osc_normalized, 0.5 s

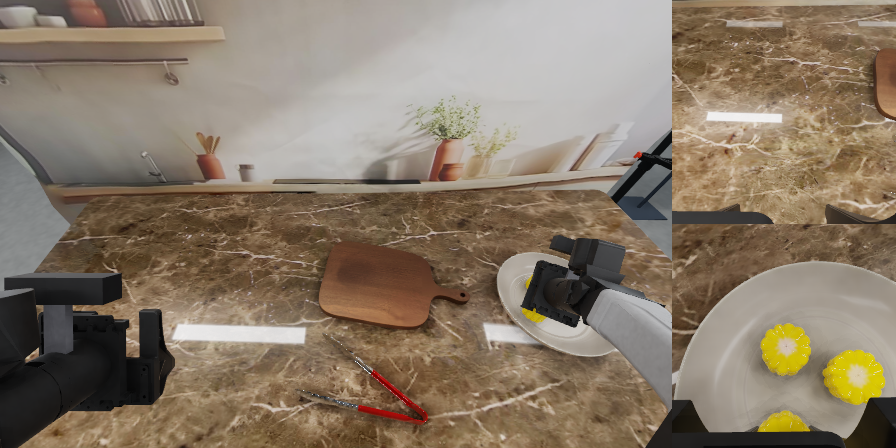R 474 -437 29, 55 -29 -78, -46 -89 0, 39. L 297 252 204, 70 0 -71, 0 -100 0, 74. Camera 160 -7 625, 69 0 -73, 0 -100 0

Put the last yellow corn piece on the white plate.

[-0.003, 0.000, 0.004, -0.004, -0.003, -0.012, 1.00, 0.000, 0.000, 0.000, 0.000, 0.000, 0.000, -1.00]
